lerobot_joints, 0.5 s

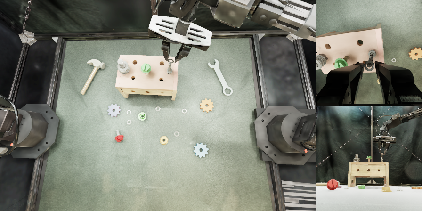R joints -31 13 -11 7 82 73, 200 -60 204, -7 17 -98, -21 -97 -15, 18. L joints -7 -50 34 3 96 -5, 0 335 260, -1 -20 -98, 100 -1 -1, 49. Camera -58 -45 645, 25 5 -97, 2 -100 -5
{"right_j1.pos": -30.5, "right_j2.pos": 13.5, "right_j3.pos": -11.0, "right_j4.pos": 7.1, "right_j5.pos": 81.7, "right_j6.pos": 73.4, "right_grip.pos": 31, "left_j1.pos": -7.4, "left_j2.pos": -49.7, "left_j3.pos": 33.7, "left_j4.pos": 3.4, "left_j5.pos": 96.0, "left_j6.pos": -4.7, "left_grip.pos": 84}

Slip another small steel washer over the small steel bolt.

{"right_j1.pos": -29.9, "right_j2.pos": 14.1, "right_j3.pos": -11.1, "right_j4.pos": 7.1, "right_j5.pos": 81.8, "right_j6.pos": 73.5, "right_grip.pos": 16, "left_j1.pos": -7.4, "left_j2.pos": -49.7, "left_j3.pos": 33.7, "left_j4.pos": 3.4, "left_j5.pos": 96.0, "left_j6.pos": -4.7, "left_grip.pos": 85}
